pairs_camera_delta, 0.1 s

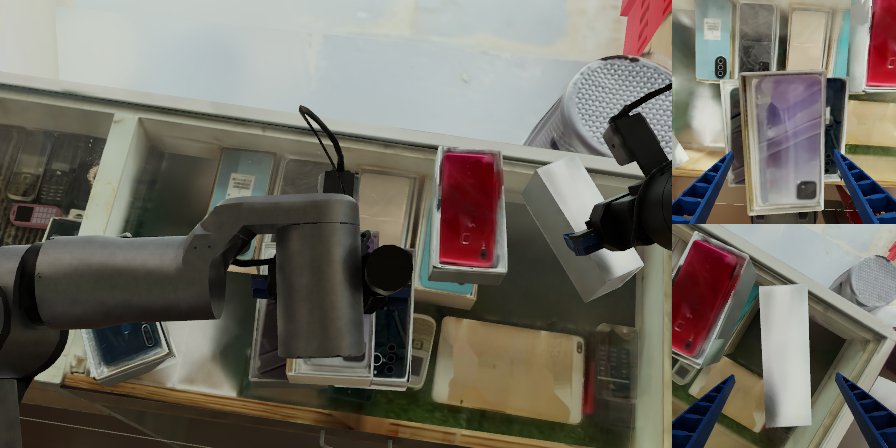R 326 -2 906, -13 6 99, 92 -36 14, 100. L -4 76 849, 2 11 99, 100 6 -3, 100. Camera 958, 0 -38 -93

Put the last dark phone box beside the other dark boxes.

R: position x=+0 y=+0 z=+0 rotation rx=+0.0 ry=+0.0 rz=+0.1 grip=+1 | L: position x=-35 y=-4 z=+0 rotation rx=+0.0 ry=-1.4 rz=-3.3 grip=+1
